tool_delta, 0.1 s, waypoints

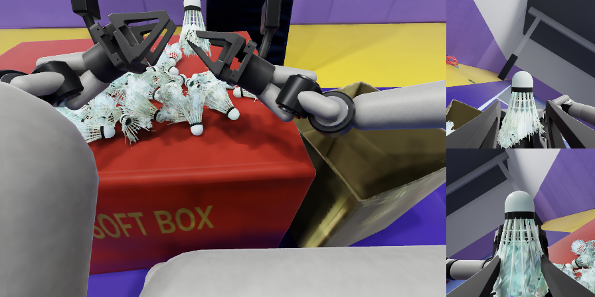R -46 135 372, -88 -41 24, -1 53 85, 30. L -91 115 383, 86 -43 27, 0 -53 -85, 43. Base. Camera 750, 0 72 69, 100 0 0

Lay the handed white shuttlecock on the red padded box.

R500500500500500500499 L499495522502500501499 B500500500
